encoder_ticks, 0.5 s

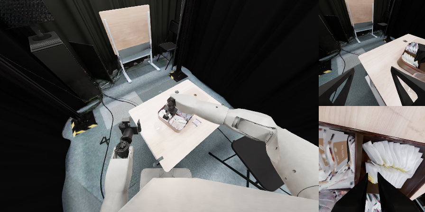R joints -55 -28 83 79 31 5 74, 576 -32 44, 1 1 -100, 52 86 1, 23. L joints -30 3 3 -126 5 27 -1, 449 249 171, 93 1 -36, 2 -100 2, 89. Torso joints -380. Base. Camera 160 58 771, 57 0 -82, 0 -100 -1
1420,1734,2997,2949,2397,2102,2888,23,1702,2084,2081,612,2108,2352,2038,89,-380,0,0,2048

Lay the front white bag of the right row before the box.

1420,1738,3001,2943,2401,2101,2887,13,1702,2084,2081,612,2108,2352,2038,89,-380,0,0,2048
